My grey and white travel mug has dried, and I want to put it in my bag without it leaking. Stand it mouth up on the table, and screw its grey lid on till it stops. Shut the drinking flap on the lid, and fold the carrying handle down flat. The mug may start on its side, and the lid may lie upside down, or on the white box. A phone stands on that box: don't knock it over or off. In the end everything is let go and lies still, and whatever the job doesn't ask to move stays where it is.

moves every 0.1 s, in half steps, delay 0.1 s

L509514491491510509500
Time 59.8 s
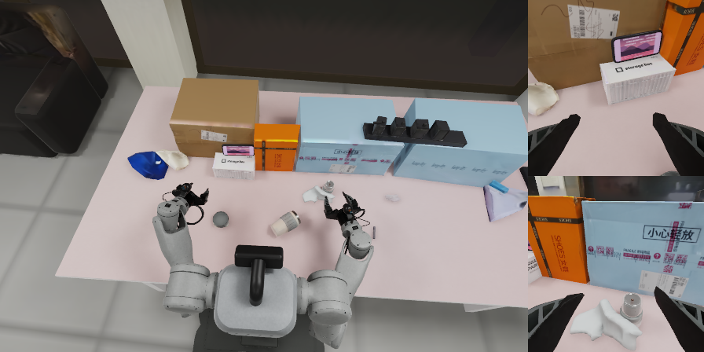C560 R578793395481525595598498520082e555788262 L428792405526556579594502467083e433789286

L516528480484520516500
L516534476480524522500
L516536476478526522500
L516534478478526522500e437476517
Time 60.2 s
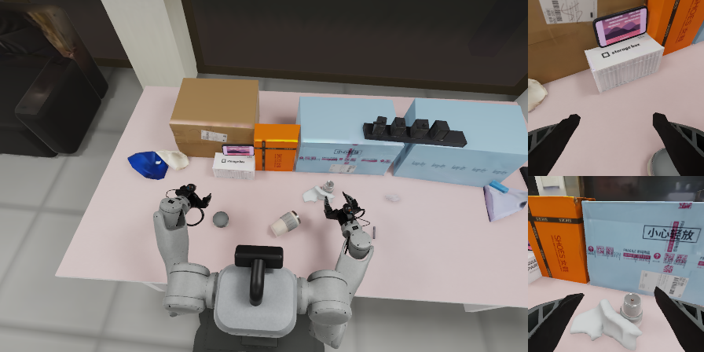C560 R578793395481525595598498520082e555788262 L431797401530567568588508454083e423787287

L512532479478524524500e440474521
L516528480480526522500
L514530480480526522500
L512530481480524522500
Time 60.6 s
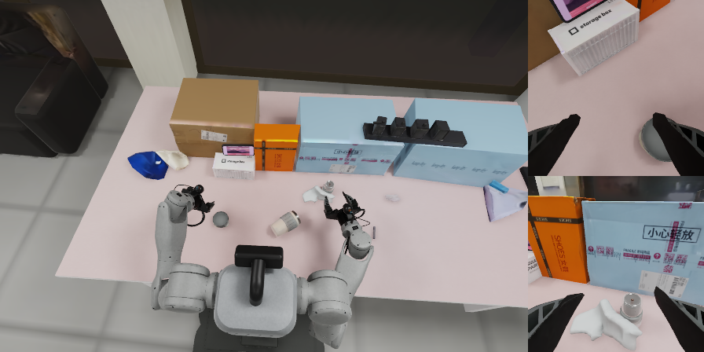C560 R578793395481525595598498520082e555788262 L435803397530580553578512439083e412782290

L514528480480526522500e434450537
L514528480480526522500e434442543
L508530481480526524500
L512528481480526524500
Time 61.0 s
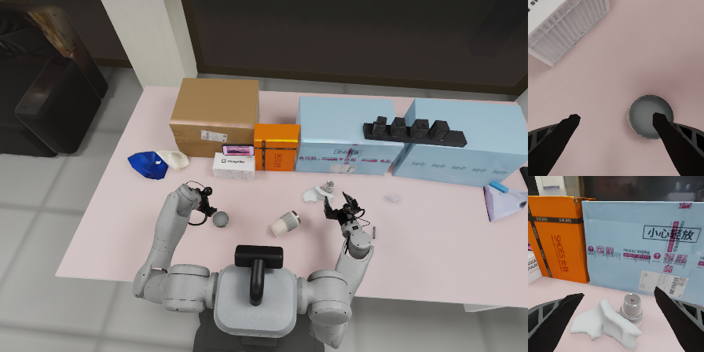C560 R578793395481525595598498520082e555788262 L439809392525590535563512424083e400773297

L512526483480524524500
L512524485480524522500e474446561
L511522487482522520500e480446558
L500512496490514515500
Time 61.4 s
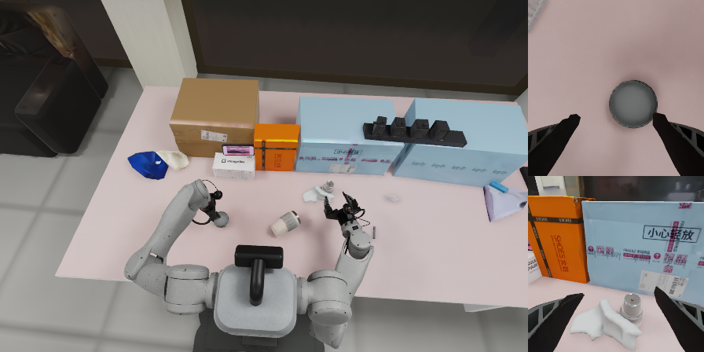C560 R578793395481525595598498520082e555788262 L443816386515597516546507412083e395764308

L504508498493512511500
L505510493493512511500
L507510491491512509500
L504508496493508507500
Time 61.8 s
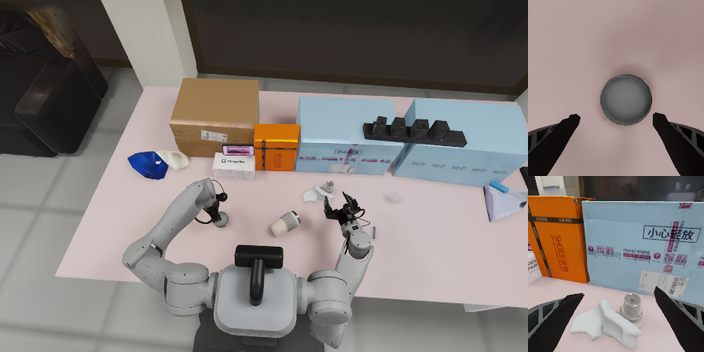C560 R578793395481525595598498520082e555788262 L444820384507600507535504407083e394758315

L500502502496504504500
L500502500496504504500
L502506498497506506500
L504506496497506506500
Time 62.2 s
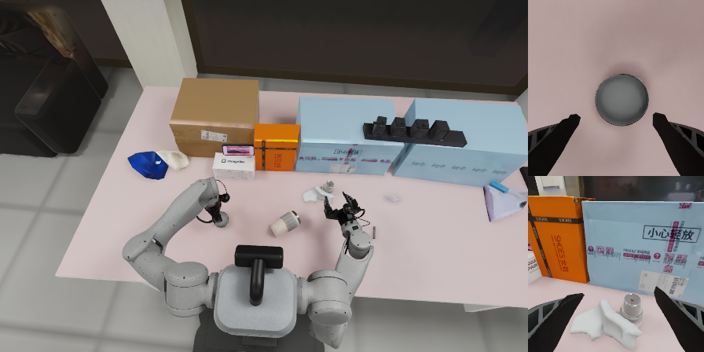C560 R578793395481525595598498520082e555788262 L445821383503600503531502405083e394755319

L504506496494506505500
L504504498496504502500
hold
hold
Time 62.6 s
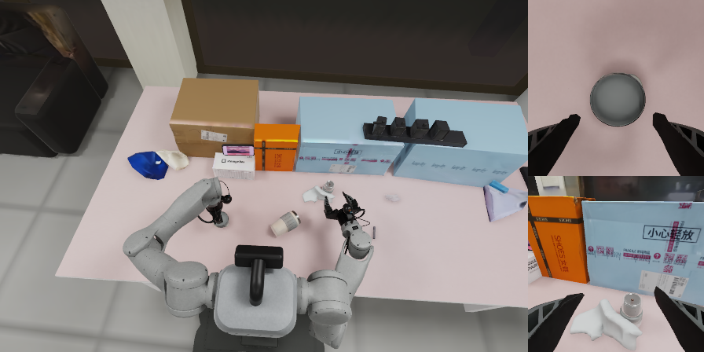C560 R578793395481525595598498520082e555788262 L445823382500600500528500404083e395753322

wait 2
L508520497
L512536495
L513540491
L505534493
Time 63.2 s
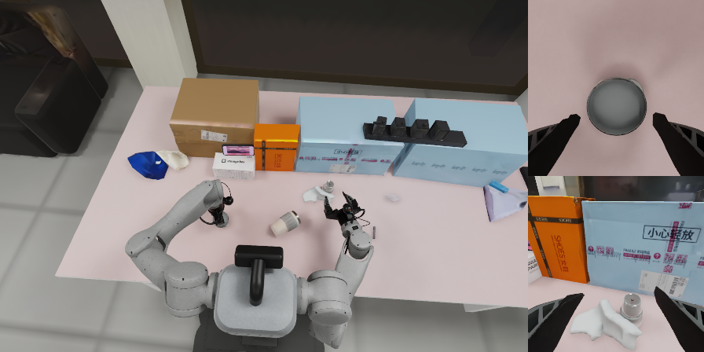C560 R578793395481525595598498520082e555788262 L447827382500600501528500404083e396755322

L502528498
L500524498e499492506
L502518498e497488508
L492508501
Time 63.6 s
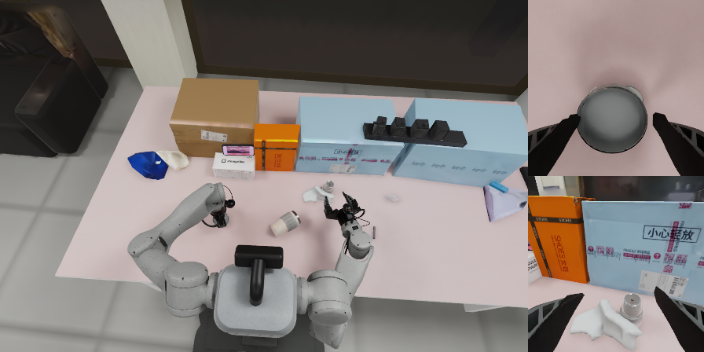C560 R578793395481525595598498520082e555788262 L448832381501600500528500404083e397757322

L496506502
L498510500
L500512498
L500512498e498494504
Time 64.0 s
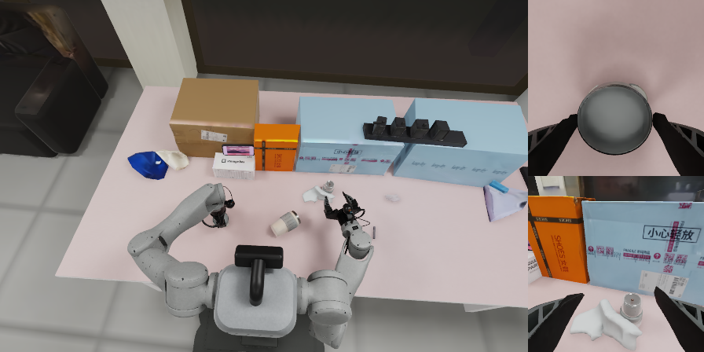C560 R578793395481525595598498520082e555788262 L447834382500600500528500404083e397756322

L500512498e499492506
L494506501
L496502500
hold
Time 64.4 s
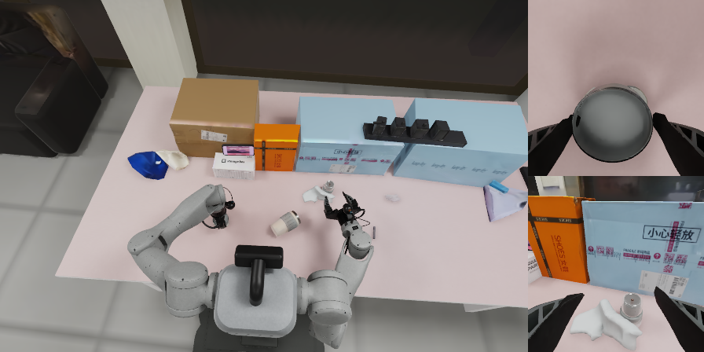C560 R578793395481525595598498520082e555788262 L448836381500600500528500404083e397756322

hold
hold
L498500500500500500460
L498500500500500500460
L500500500500500500460
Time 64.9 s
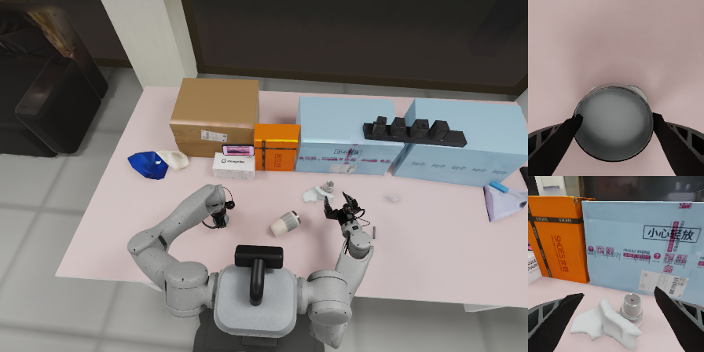C560 R578793395481525595598498520082e555788262 L448836382500600500528500404077e397756322

L500500500500500500460
L500500500500500500460
R481496490502488502500 L502478500493494489490
R463490478504476502500 L502454500485486475490
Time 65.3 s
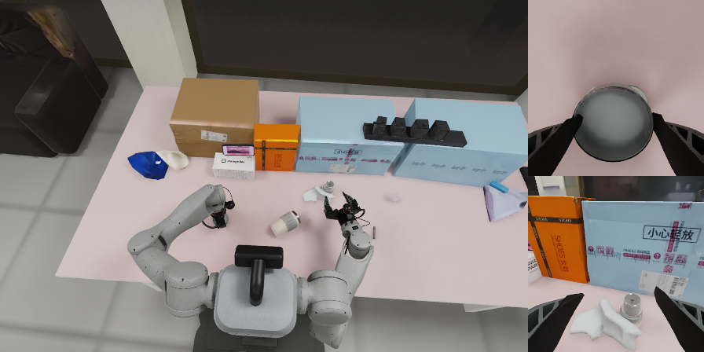C560 R578793395481525595598498520082e555788262 L447836382500600500528500404077e397756322

R463492472504474502500 L501440506485482471490
R461492472504474502500 L502440504483482472490
R459492472506472503500 L516444500483484470490e486474503
R461490472506472503500 L526448499483482470490e488474505
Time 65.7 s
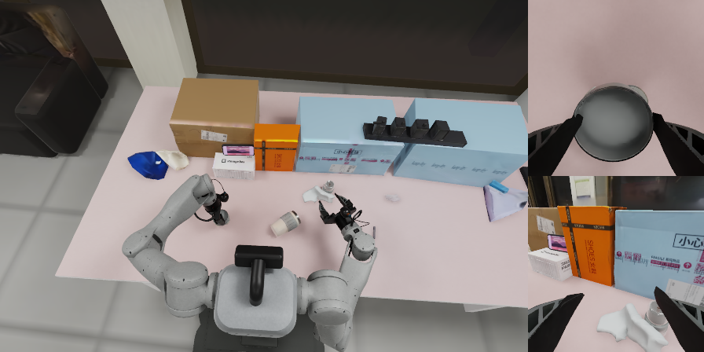C560 R567790390460520589591499541082e559787260 L450824380524596487537479409077e394753321

R463492474504472502500 L532452497483482472490
R461490474504470502500 L540454494483484472490
R457492474506470503500 L549456489483484470490
R457492474506472503500 L555460486483484470490
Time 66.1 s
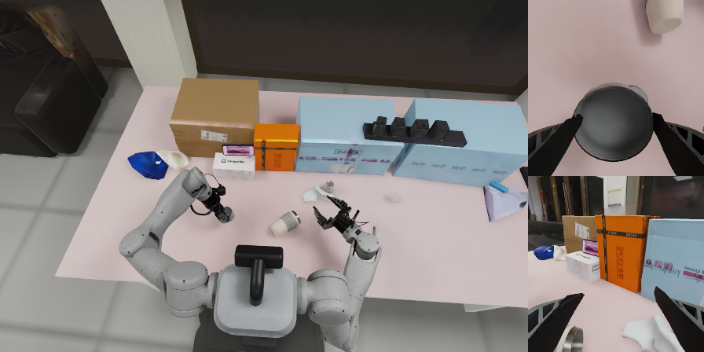C560 R559788384441516580580499559082e564785260 L458814379546587480541459418077e393750322

R457492474504472504500 L557464484481484470490e497502494
R459488474506470501500 L557464484480484468490e490486499
R459488474506470501500 L549464487481484472490
R457490476504472504500 L545464489483484472490
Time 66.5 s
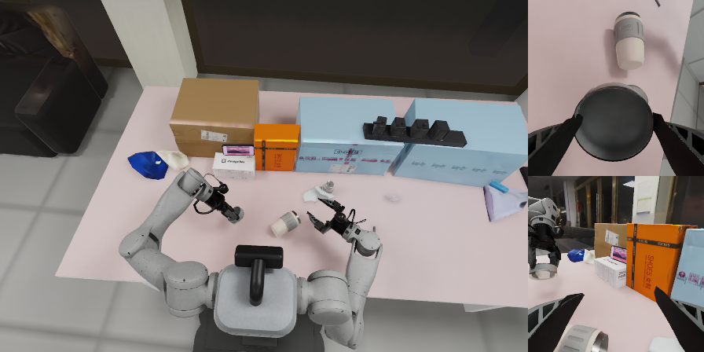C560 R551786379427512568568497573082e568784261 L469807376565572475538441429077e392751321

R457490476504472504500e543484509 L549464487483484472490
R457490474506470503500e553478508 L552466482481484470490e495508487
R455496471506470501500 L552466480481484470490
R453494471504470502500 L550466481481484470490
